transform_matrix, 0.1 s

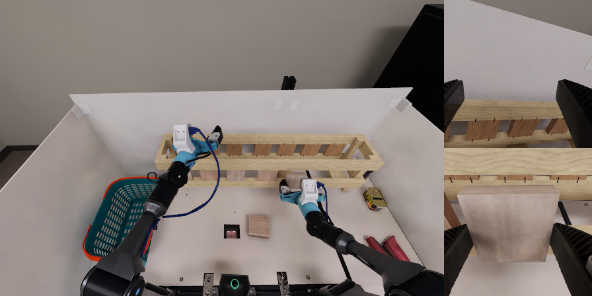R 382 -233 309, 93 -2 -37, -1 -100 1, 77. L 469 140 539, 95 -30 -10, -26 -93 27, 94. Camera -49 71 1009, 67 1 -74, -1 -100 -2
right matrix: 0.368 -0.015 0.930 0.382 0.006 -1.000 -0.018 -0.233 0.930 0.012 -0.368 0.309; gripper: 0.077
left matrix: 0.176 -0.260 0.949 0.469 0.231 -0.927 -0.296 0.140 0.957 0.272 -0.103 0.539; gripper: 0.094

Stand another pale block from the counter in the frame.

right matrix: 0.383 -0.015 0.924 0.387 -0.002 -1.000 -0.016 -0.233 0.924 0.004 -0.383 0.306; gripper: 0.037
left matrix: 0.176 -0.259 0.950 0.469 0.231 -0.927 -0.296 0.140 0.957 0.272 -0.103 0.538; gripper: 0.095
